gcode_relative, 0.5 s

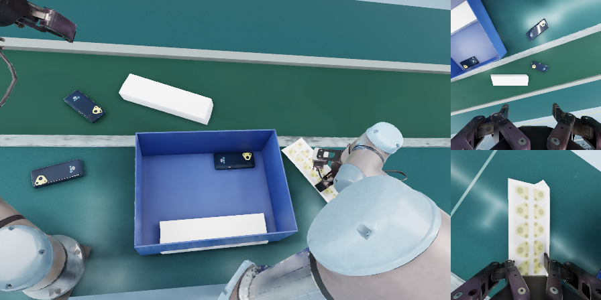R 454 -361 37, 0 0 -100, -81 59 0, 55. L 375 366 430, 51 0 -86, -1 100 0, 87. Camera 22 -3 862, 47 -2 -88, 26 -95 16

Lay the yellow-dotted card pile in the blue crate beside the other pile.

T1 G91 G1 X21.3 Y40.3 Z38.4 A0.0 B-0.1 C-6.5 S15.2
